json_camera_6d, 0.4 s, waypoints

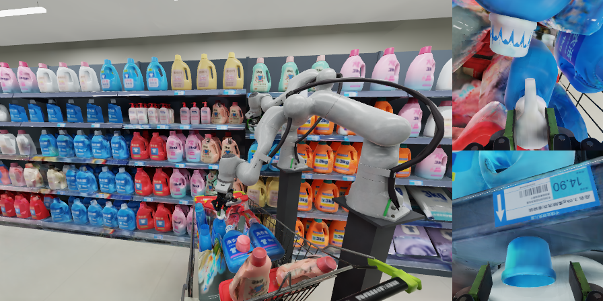R 288 -187 1409, 24 68 69, -91 -9 41, 79. L -26 355 887, -11 96 24, -85 3 -53, 31. Camera 1394, 0 -97 -23
{"right": {"position": [0.288, -0.187, 1.409], "rotation": [-0.348, 0.722, -0.598, -0.906, -0.095, 0.413], "gripper": 0.079}, "left": {"position": [-0.026, 0.355, 0.887], "rotation": [0.516, 0.266, -0.814, -0.849, 0.035, -0.527], "gripper": 0.031}}

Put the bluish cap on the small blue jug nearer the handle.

{"right": {"position": [0.288, -0.188, 1.408], "rotation": [-0.351, 0.725, -0.593, -0.904, -0.098, 0.415], "gripper": 0.014}, "left": {"position": [-0.026, 0.355, 0.887], "rotation": [0.516, 0.266, -0.814, -0.849, 0.035, -0.527], "gripper": 0.000}}
